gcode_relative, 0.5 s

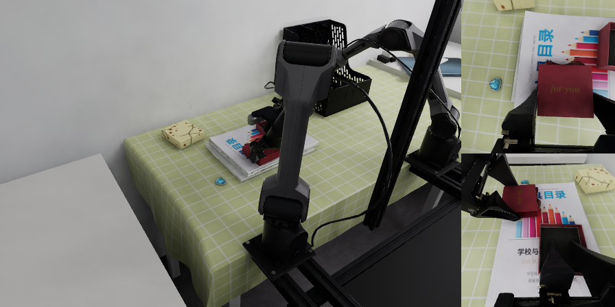R 362 15 52, 1 72 -70, 100 -1 -1, 31. L 263 134 47, 45 5 -89, 8 -100 -2, 85. Camera -362 667 631, 68 -45 -58, -55 -83 0

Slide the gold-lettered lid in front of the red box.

T1 G91 G1 X-0.4 Y0.5 Z-0.6 A0.0 B0.0 C0.0 S30.4
T2 G91 G1 X-4.2 Y-76.8 Z0.6 A-0.1 B0.4 C-4.5 S82.4
